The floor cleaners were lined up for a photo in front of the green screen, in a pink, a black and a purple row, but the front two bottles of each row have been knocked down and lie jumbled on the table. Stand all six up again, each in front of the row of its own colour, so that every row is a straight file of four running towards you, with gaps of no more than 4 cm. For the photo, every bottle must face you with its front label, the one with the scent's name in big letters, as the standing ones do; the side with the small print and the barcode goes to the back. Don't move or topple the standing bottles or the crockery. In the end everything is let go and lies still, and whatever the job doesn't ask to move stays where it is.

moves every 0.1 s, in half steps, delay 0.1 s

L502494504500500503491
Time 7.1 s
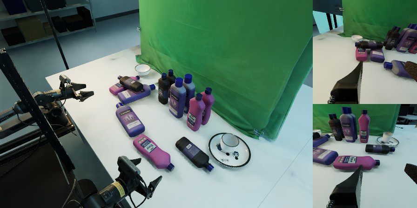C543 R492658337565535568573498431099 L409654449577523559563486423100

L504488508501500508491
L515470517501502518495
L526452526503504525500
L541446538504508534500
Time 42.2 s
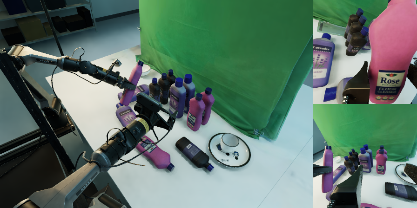C543 R508618372556523580579513440098 L474639430588548507534450420079

R521518451491514508500 L550466499509478479490
R523524452487516510500 L553478504514472486490
R528524448486518512500 L556484506516470490490
R533530439483522515500 L564492503521470493490
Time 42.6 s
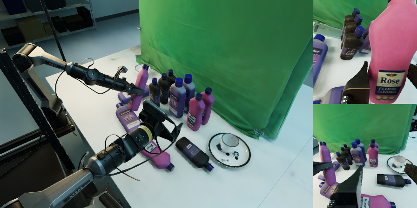C543 R512624364560534572573513433098 L483644428587546519541455421079

R533530439483524515500 L569494496524474496490
R532528441484522513500 L570492492527476498490
R532526444486522514500 L570488486527480498490
R530522447486522514500 L571484482528482497490
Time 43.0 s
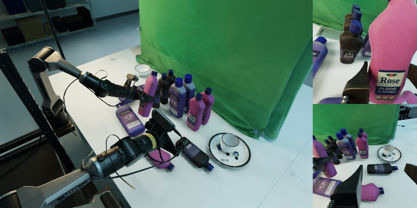C543 R517631354564548560563512423098 L495652424581547534552469420079

R528522448486522514500 L573482479529484495490
R521512463491516508500 L550468489521490493490
R521514463491516508500 L550462486520490491490
R522518459488518511500 L559456480523490487490
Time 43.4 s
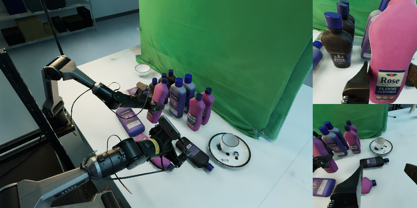C543 R519635347565556551556510417098 L505657421578545544556482419079

R526526452486520514500 L574454472527490486490
R521518463491516511500 L553452478521494486490
R519514467493514509500 L551446477521494483490
R517514465491514511500 L560438476525492479490
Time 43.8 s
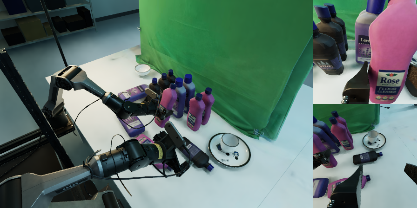C543 R521640342565564542548509413098 L513659416577540549557491418079

R518516461488516511500 L571430472527490476490
R516514467490514510500 L567422467528492474490
R513508474493512505500 L558412469528494471490
R512502482498508503500 L546406475525494472490
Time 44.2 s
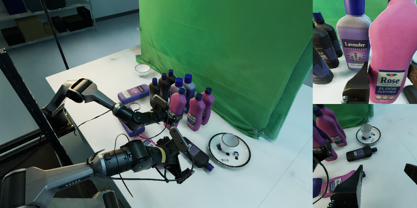C543 R522644336563570533542506409098 L526660409578527556559499419079

R512496489499506502500 L527408488518494474490
R511496493 L519406492516494474490
R510492497 L515402494514494473490
R508490499 L515402494512494472490
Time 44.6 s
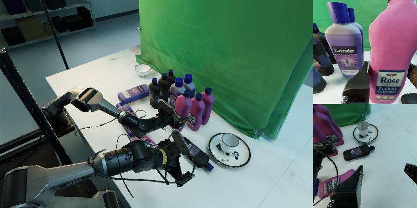C543 R523644335562572532540506409098 L530658407578519559560502420079

R508490499 L512402492514496473490
R510490500 L508406493510496475490
R507492501 L505406494510496475490
R504496501 L504404495510496475490
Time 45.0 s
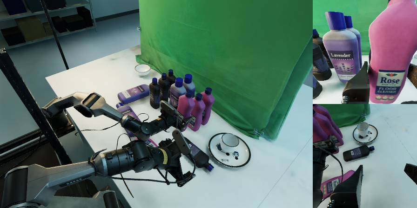C543 R523643335563571532540506408098 L533656406578512561561502421079

L501402496510496475490
L500404497509496476490
L497406498507496478490
L496410499506496479490
